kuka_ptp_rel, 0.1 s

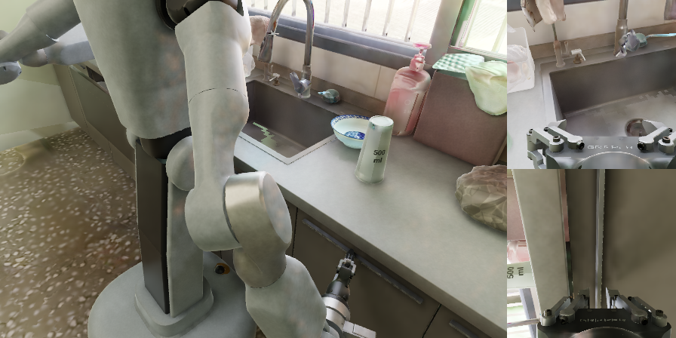R joints -106 43 18 54 110 -26 -73, 200 -472 -78, 91 37 -16, -17 0 -99, 21. L joints 128 -70 -73 -136 -27 30 31, 311 330 138, 79 -24 -56, -30 -95 -2, 102. Camera -354 -729 596, 54 60 -59, 75 -67 0

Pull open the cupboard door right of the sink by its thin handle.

R: GRIP(17.3)
